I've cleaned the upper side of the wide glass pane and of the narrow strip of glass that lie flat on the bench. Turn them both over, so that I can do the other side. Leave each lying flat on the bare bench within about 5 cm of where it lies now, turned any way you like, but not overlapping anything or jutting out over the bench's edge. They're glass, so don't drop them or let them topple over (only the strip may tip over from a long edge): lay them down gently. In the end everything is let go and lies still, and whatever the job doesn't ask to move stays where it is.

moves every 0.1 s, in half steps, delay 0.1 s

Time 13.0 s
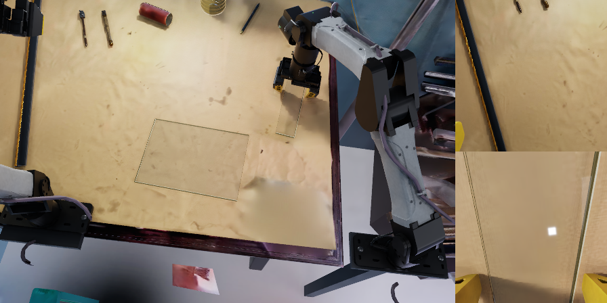C564 R550704399500600499597499475063 L399628380509588547599497488094

R502514492496500498490
R502514492496500498490
R503516493495500497490
R502516492495500497490
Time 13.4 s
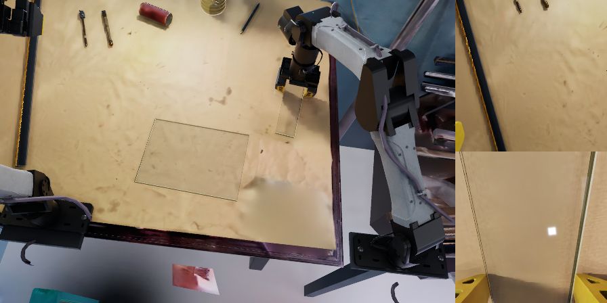C564 R550704399500600499597499475052 L399628380509588547599497488094

R502514492496500498495
R502514492496500498495
R502514492495500497495
R503516493495500497505
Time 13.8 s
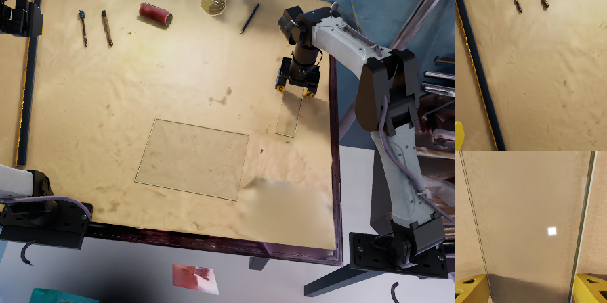C564 R550704399500600499597499475052 L399628380509588547599497488094

R502516492
R502514492
R502514492
R503514493
R502514492
R502514492
R501490494 L529510499496502489500
R500466496496500500500 L558520494492506479500
R498458499 L563522494492506476500
R490444506509502509500 L573520495491506472500
R482434509515504516500 L581520497490506469500
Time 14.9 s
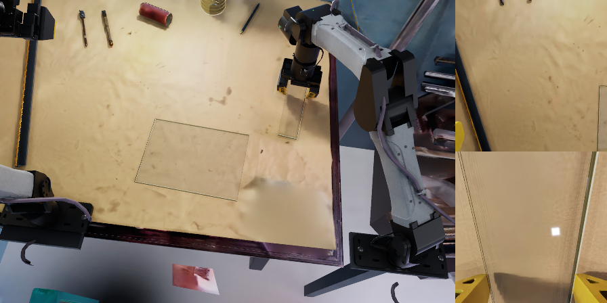C564 R551703397503600494597496476052 L406632379516589543598489486094

R484432506512504517500 L573518495491506472500
R479416499519506525500 L574518493490504469500
R474408494526510534500 L581522492490506466500
R476410491523510531500 L573518491490506471500
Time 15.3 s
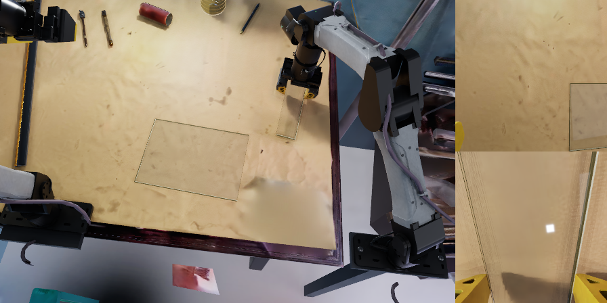C564 R550702396496600498597503475052 L417635379529588538595475483094

R474412485521512535500 L577516488489506468500
R470422484523512540500 L582516490490506466500
R476430480517510535500 L572516488490504471500
R474426476518510537500 L576516485488506470500
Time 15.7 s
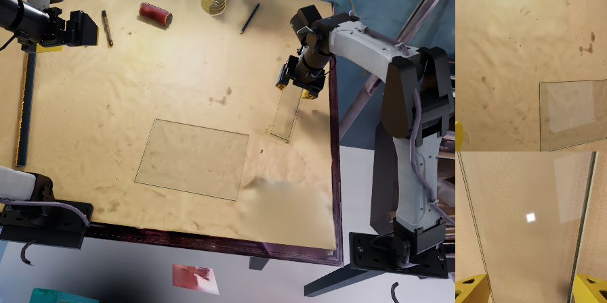C564 R547697394482598508594520472052 L428639379543584532590461482094

R469422481522512542500 L582516486488506465500
R472426480518510537500 L571512485488506470500
R473422478517512539500 L573514482486506469500
R470424479522512542500 L583514484487506467500
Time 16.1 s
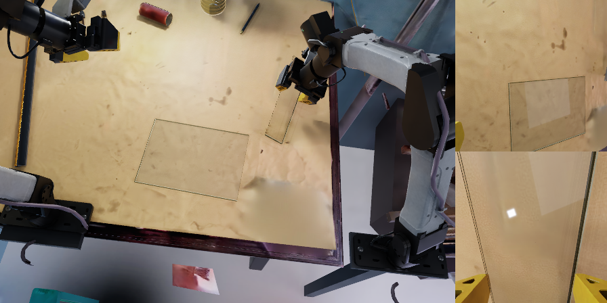C564 R545693391467593518588537470052 L439643378555579527583448481094

R475430479518510537500 L573516482485506471500
R474426476517510539500 L572516479483506470500
R469426476520510543500 L578518484482508467500
R474432476516508536500 L569518482482508472500
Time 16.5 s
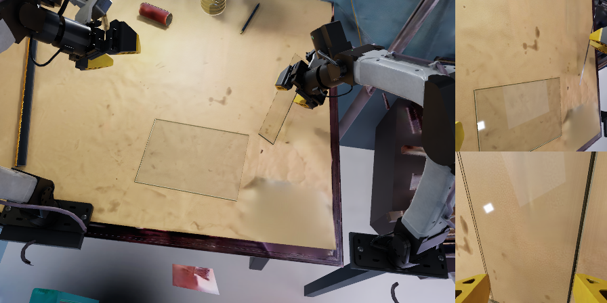C564 R542690388453583530579554470052 L451646378567570523574436480094

R471430473515508538500 L572522479478508472500
R466428473518508542500 L578524480479508470500
R471432473514506536500 L568522479480508473500
R470432470513506537500 L567528476477508474500
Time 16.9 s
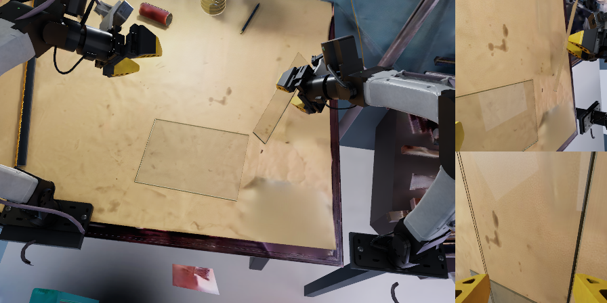C564 R540686385443572540566569471052 L462649377578560518563425480094

R464430469518506542500 L574526480478508472500
R466436468514504536500 L566524478478510476500
R468438465513504537500 L568530475474510476500
R467434467517506539500 L572528479475510473500
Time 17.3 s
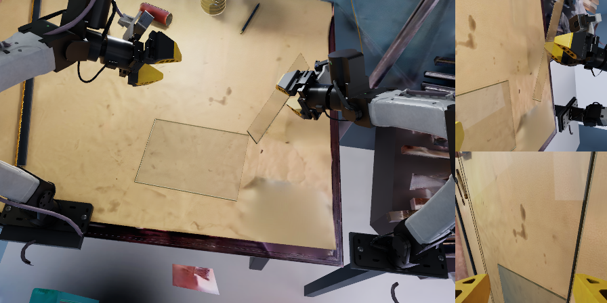C564 R537682382434557549553581476052 L473652377586549512550415482094

R471440468512504535500 L562526477477510478500
R471440468512504535500 L563534475473510478500
R472438471517506539500 L570530478474510475500
R475442473515506534500 L560530477475510479500
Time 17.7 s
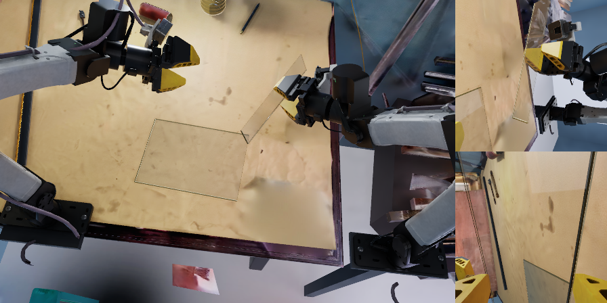C564 R534677378427540556537591483052 L485655376594535506535408483094

R478448472512508535500 L561540474470510484500
R477444474515510538500 L568536479473510478500
R479454479511508532500 L560532480476510482500
R480472477506508529500 L560542477470510484500
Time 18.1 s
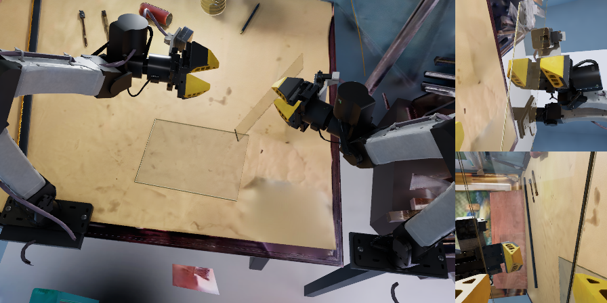C564 R530670374423519561519598494052 L496658375598520500520403487094

R483474476509510533500 L567538481474510481500
R483476481506510529500 L556534480476508486500
R489490490499508517500 L558534481475508488500
R496490498497506510500 L561512487484506483500
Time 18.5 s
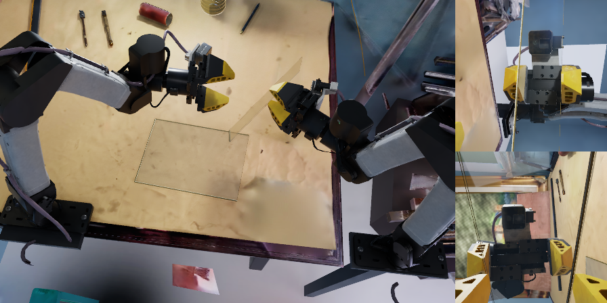C564 R527667370424504564504600499052 L505665372599509494509401495094

R497482501501504507500 L550506493488504488500
R494480499502500505500 L545504490487502494500
R493480497 L545494490495498493500
R493480497 L540488495499498493500
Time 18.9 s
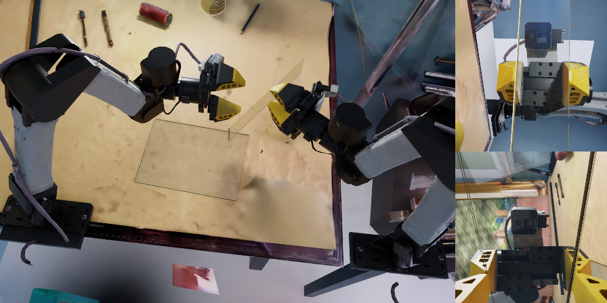C564 R528668371425504566503600497052 L512667369599503490504400502094

R493480497502498505500 L536492490
R493480497502498505500 L531492495
R493480497 L532490493502496496500
R493480497 L527490495
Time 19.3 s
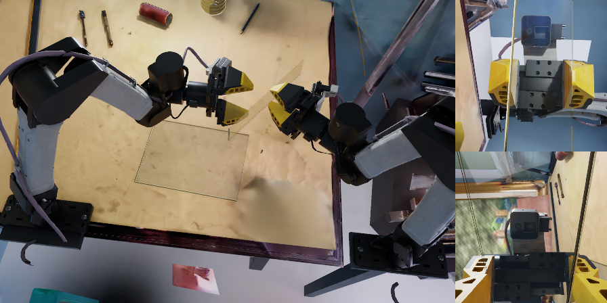C564 R528668371425504566503600497052 L516667366599502489503400503094

R493480497 L523492498
R493480497 L523492498
R493480497 L526492497
R493480497 L527492495
